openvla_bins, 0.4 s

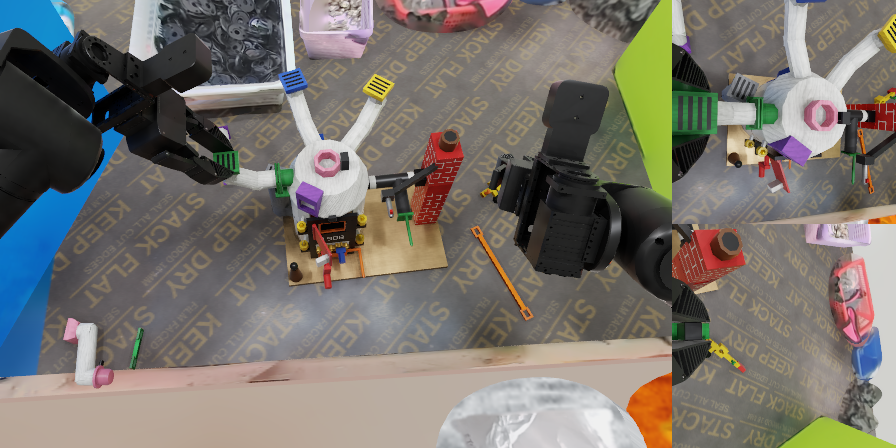R 247 -79 691, 13 -34 93, 98 17 -8, 15. L -163 -89 723, 50 31 81, 13 89 -43, 36. Camera 873, 0 -42 -91

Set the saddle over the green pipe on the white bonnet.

94 127 110 127 124 122 0 128 128 128 128 128 128 0
